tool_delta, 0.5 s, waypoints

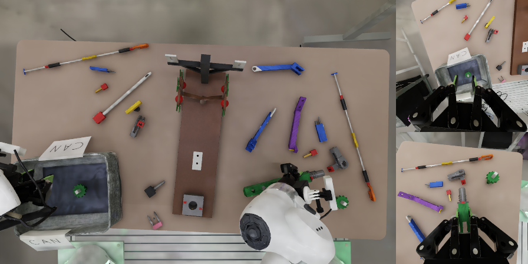R 282 797 -121, 55 82 17, 27 2 -96, 27. L -379 611 -92, 4 99 17, 97 0 -26, 42. Camera 852, -2 100 2, 100 2 0

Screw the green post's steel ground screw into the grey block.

R508502489500500500473 L500500500500500500501
